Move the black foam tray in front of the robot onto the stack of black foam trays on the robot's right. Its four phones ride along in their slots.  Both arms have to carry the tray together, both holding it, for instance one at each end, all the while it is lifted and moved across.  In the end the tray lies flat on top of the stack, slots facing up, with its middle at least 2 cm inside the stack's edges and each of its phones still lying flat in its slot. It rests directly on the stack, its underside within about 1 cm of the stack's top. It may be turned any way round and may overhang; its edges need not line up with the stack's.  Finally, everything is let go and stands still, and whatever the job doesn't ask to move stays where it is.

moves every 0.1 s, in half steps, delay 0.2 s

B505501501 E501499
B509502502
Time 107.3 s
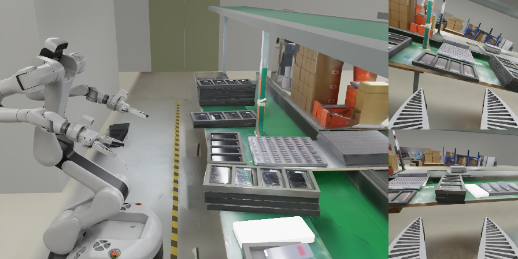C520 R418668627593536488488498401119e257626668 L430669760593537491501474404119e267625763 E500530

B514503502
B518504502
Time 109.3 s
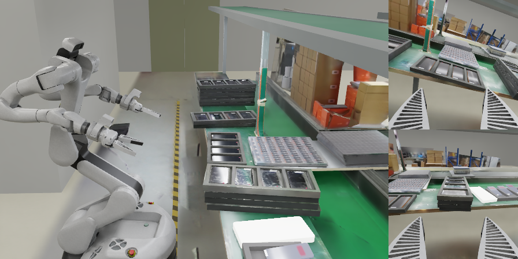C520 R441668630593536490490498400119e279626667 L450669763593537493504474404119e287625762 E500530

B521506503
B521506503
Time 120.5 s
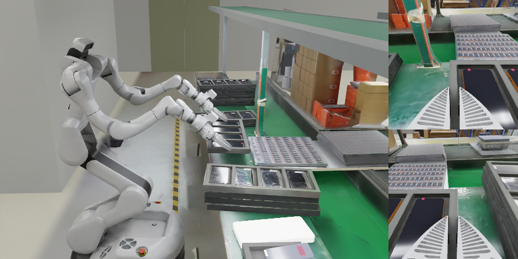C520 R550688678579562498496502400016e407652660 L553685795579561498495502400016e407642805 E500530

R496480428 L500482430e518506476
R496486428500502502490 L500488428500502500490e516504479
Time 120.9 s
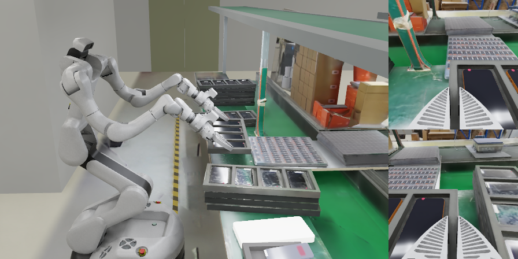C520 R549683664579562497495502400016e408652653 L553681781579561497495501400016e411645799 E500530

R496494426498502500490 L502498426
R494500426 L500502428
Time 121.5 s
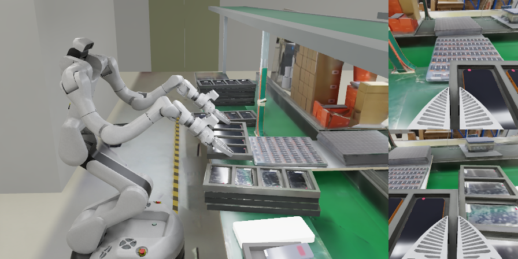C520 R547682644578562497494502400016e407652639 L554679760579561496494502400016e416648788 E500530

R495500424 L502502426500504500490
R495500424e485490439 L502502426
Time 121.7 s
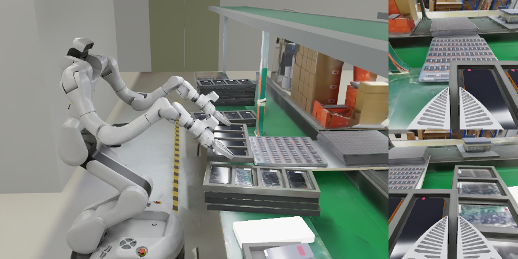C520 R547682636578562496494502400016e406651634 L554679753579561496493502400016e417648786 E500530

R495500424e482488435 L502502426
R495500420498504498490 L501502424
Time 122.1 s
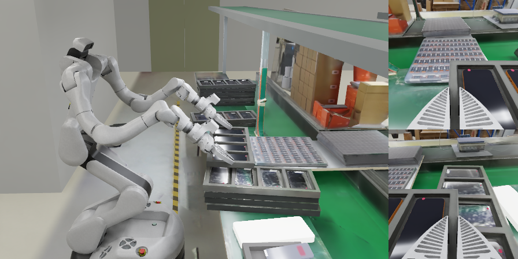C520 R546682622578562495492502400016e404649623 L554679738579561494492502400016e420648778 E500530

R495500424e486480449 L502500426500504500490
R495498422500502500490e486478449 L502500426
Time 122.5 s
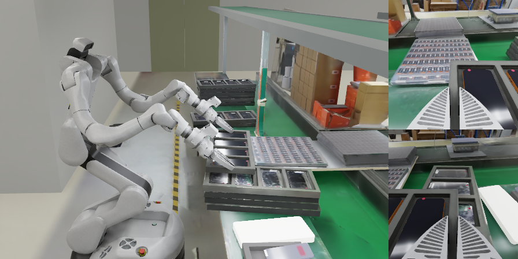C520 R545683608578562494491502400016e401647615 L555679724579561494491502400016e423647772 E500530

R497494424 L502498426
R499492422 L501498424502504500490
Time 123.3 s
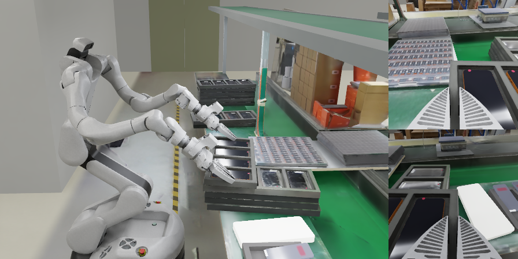C520 R542684579577563492489502401016e397639602 L555680695579561492488502401016e429642755 E500530

R502490426 L498498428
R502488450 L498496452
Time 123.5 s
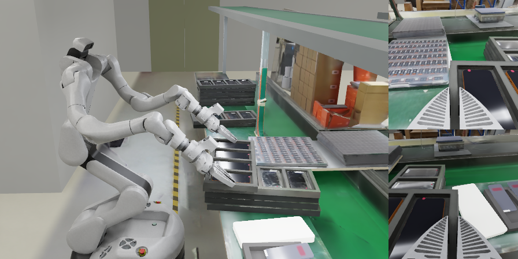C520 R542684572577563492489502401016e397637600 L555680688578562491488502401016e430640751 E500530

R502492458 L499500460
R504498457 L499506460
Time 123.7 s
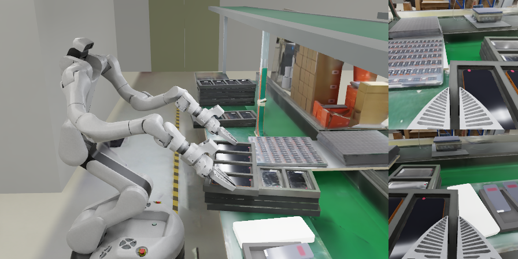C520 R541684566577563492488502401016e398635598 L555680682578562491487501401016e431637747 E500530

R502498458 L497506460
R503492468 L497502468
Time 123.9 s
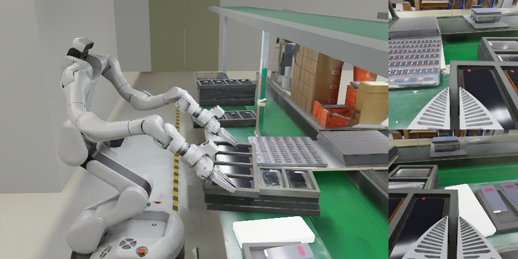C520 R541684563577563492488502401016e398633598 L555680679578562491487501401016e431636745 E500530

R504498478 L498508480
R503504488 L499514488e508492503
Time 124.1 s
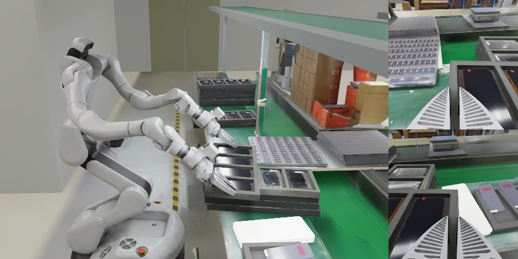C520 R541685559577563492488502401016e399633597 L555681675578562491487501401016e432635743 E500530

R503508492 L499516492e509492507
R504508496 L500514500
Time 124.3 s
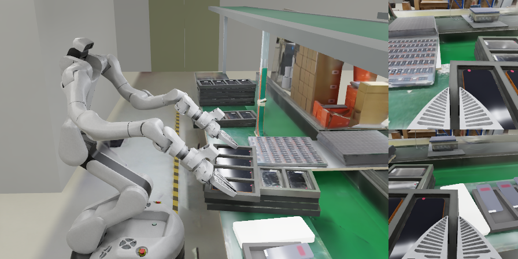C520 R541685558577563492488502401016e399632597 L555682673578561491488501401016e432634742 E500530

R504508498 L498514500
R502506496 L498514498
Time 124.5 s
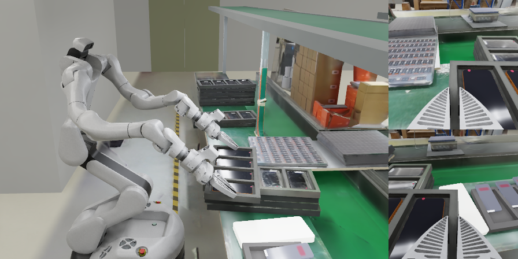C520 R541686557578563492488502401016e399632598 L555683673579561491487501401016e433633743 E500530

R502506496 L498516498
R502508498 L498516498
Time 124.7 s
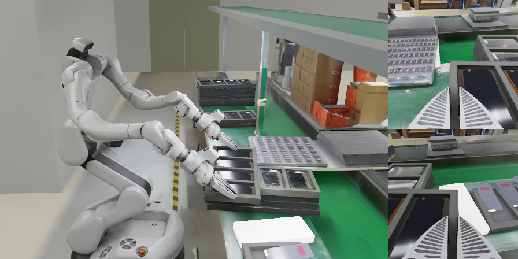C520 R542687557578562492488502401016e399633598 L555683673579561491487501401016e433633743 E500530

R502506498 L498514500
L498510500
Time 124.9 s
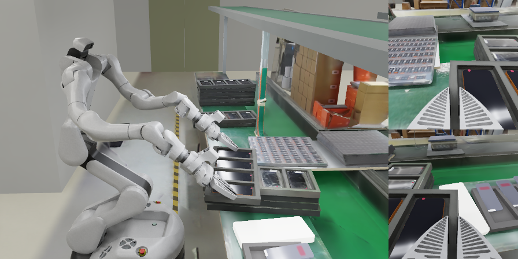C520 R542688557578562492488502401016e399633598 L555684672579561491488501401016e433633743 E500530

L498508500
L496508500
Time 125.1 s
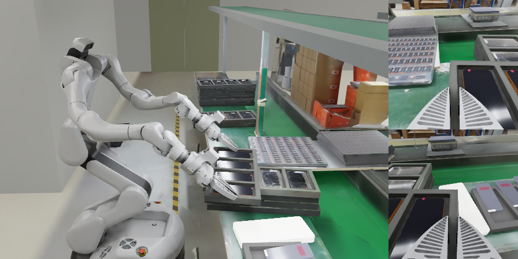C520 R542688557578562492488502401016e399633598 L555685672579561491488501401016e433633743 E500530

L496508500
L496508500
L498508500
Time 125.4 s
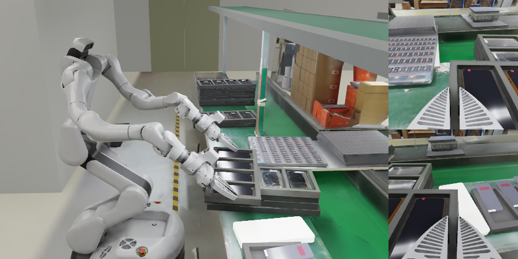C520 R542688557578562492488502401016e399633598 L555685672579561491488501401016e433633743 E500530

L498506500
L498504500
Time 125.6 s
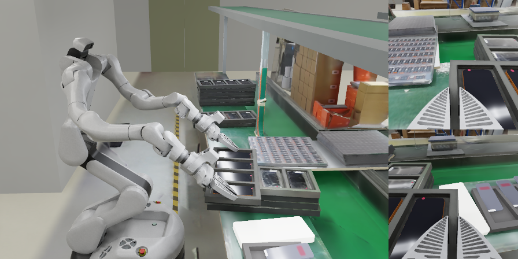C520 R542688557578562492488502401016e399633598 L555685672579561491487501401016e433633743 E500530

hold
hold
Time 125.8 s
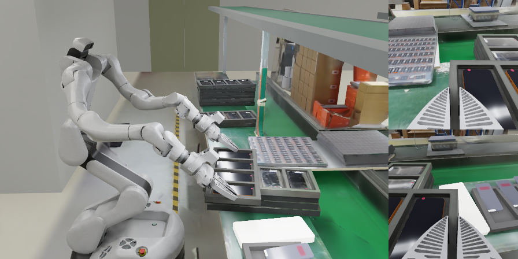C520 R542688557578562492488502401016e399633598 L555685672579561491487502401016e433633743 E500530

hold
R500500500500502500514 L498502500500500500514
R500500500500502500509 L498502500500500500509
R498492500500500500509 L500492500500500500509
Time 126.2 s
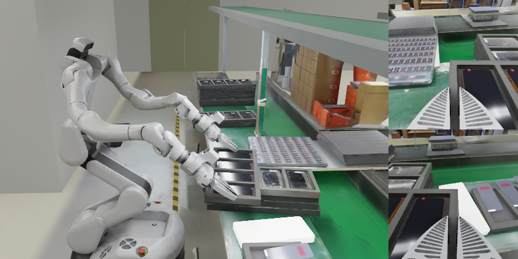C520 R542688556578562492488502401016e399633598 L555685672579561491487502401017e433633743 E500530

R498486504 L500484498
R498468502502500498505 L500464498500500498506
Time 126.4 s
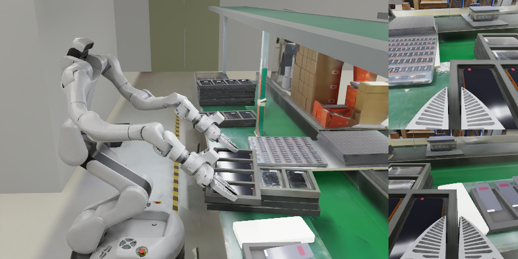C520 R542688556578562491488501401024e399633598 L555686673579561491487502401024e433633743 E500530

R500454502502500496500 L502448498497498494505
R490442501499500490522 L494432497495500488523
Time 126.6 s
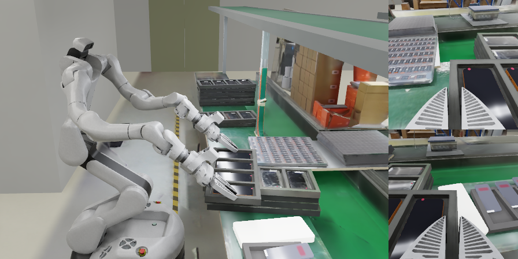C520 R542686556578562491488501401026e399633598 L555684673579561492487503401026e433633743 E500530

R480436504499500486521 L482430498495500486522e481530516
R466448505497500486535 L472438502497500486535
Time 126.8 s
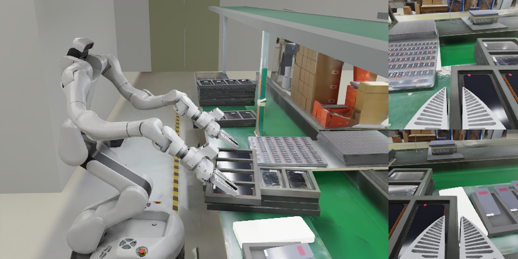C520 R542680556580559491488502401034e397632596 L555678673581558491487503401034e432634743 E500530

R460454507497500486526 L466442505497500484526
R473484508497500494512 L476470502497500490513
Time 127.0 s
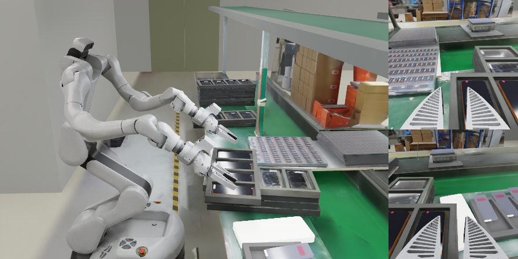C520 R541672556583554491488502401054e392633594 L553671673584554491487503401054e430637745 E500530

R487510507 L492496503
R498504504 L500500504
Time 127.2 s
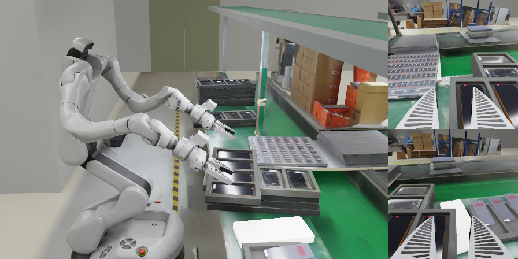C520 R537667556586550490487502401072e386634593 L550666673586550490487502401072e428640746 E500530

L502496502
L502496502
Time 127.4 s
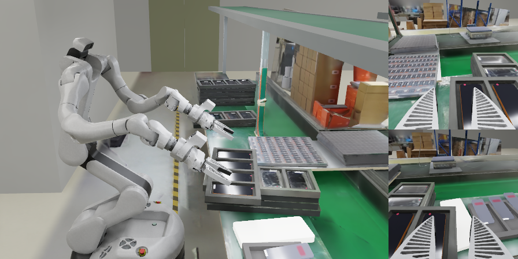C520 R536668557586551490488501401072e385635593 L549666673586549490487502401073e427641746 E500530

L502496502
L502496502
hold
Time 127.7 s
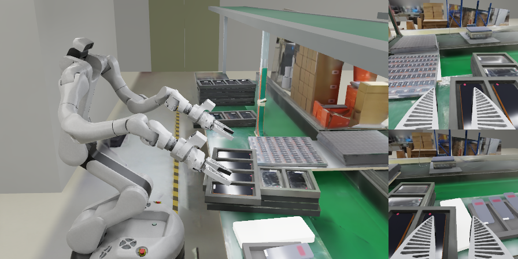C520 R536668557586550490487501401072e385635593 L549666673586549490487502401073e427641746 E500530

hold
hold
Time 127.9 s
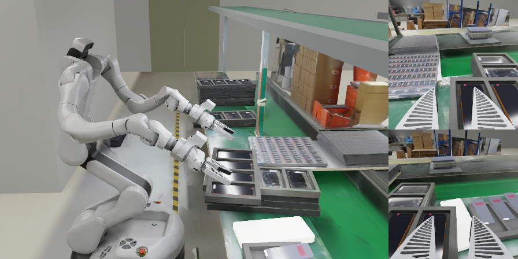C520 R536668557586550490487501401072e385635592 L549666673586549490487502401073e427641746 E500530

hold
hold
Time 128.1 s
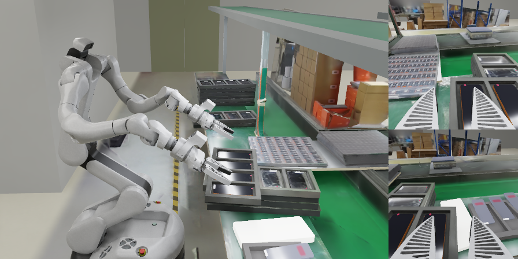C520 R536668557586550490487501401072e385635592 L549665673586549490487502401073e427641746 E500530

hold
hold
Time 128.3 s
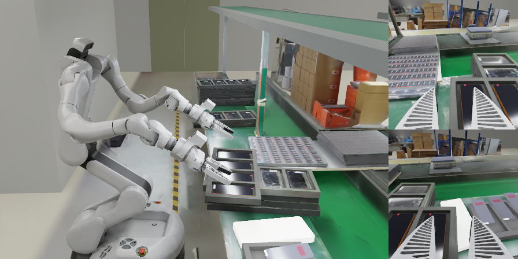C520 R536668557586550490487501401072e385635592 L549665673586549490487502401073e427641746 E500530

hold
hold
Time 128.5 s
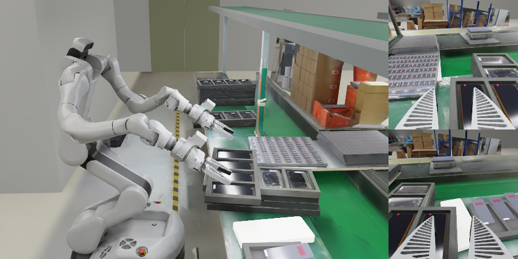C520 R536668557586550490487501401072e385635592 L549665673586549490487502401073e427641746 E500530

hold
hold
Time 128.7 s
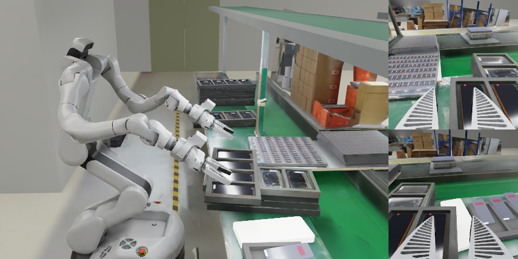C520 R536668557586550490487501401072e385635592 L549665673586549490487502401073e427641746 E500530

hold
hold
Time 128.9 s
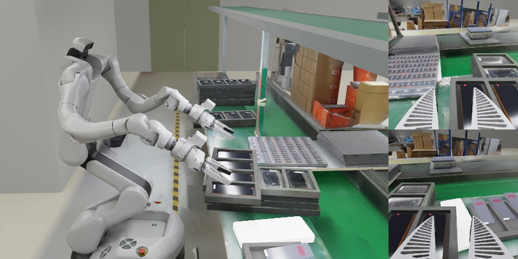C520 R536668557586550490487501401072e385635592 L549665673586549490487502401073e427641746 E500530

done
